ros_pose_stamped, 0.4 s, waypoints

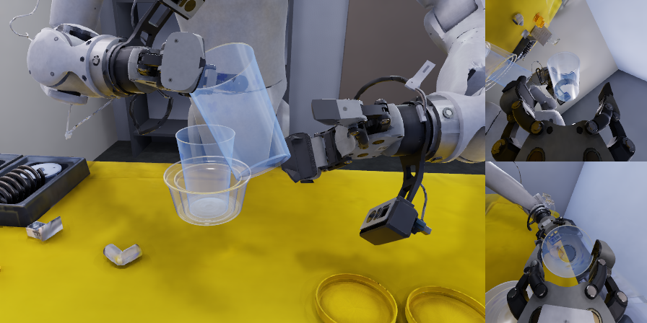R 382 59 236, 35 94 4, 86 -34 39, 91. L 417 133 174, 29 -96 -3, 72 20 67, 120. Camera 791 125 312, -91 -10 -40, -11 99 0
right_pose: {position: {x: 0.3820, y: 0.0586, z: 0.2365}, orientation: {x: -0.479, y: -0.502, z: -0.663, w: 0.283}}
right_gripper: {position: 0.0914}
left_pose: {position: {x: 0.4170, y: 0.1332, z: 0.1743}, orientation: {x: 0.605, y: 0.384, z: -0.186, w: 0.672}}
left_gripper: {position: 0.1203}

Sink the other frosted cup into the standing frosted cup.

right_pose: {position: {x: 0.3590, y: 0.0474, z: 0.2689}, orientation: {x: -0.534, y: -0.544, z: -0.573, w: 0.301}}
right_gripper: {position: 0.0504}
left_pose: {position: {x: 0.3832, y: 0.1462, z: 0.1737}, orientation: {x: 0.605, y: 0.385, z: -0.186, w: 0.671}}
left_gripper: {position: 0.1206}
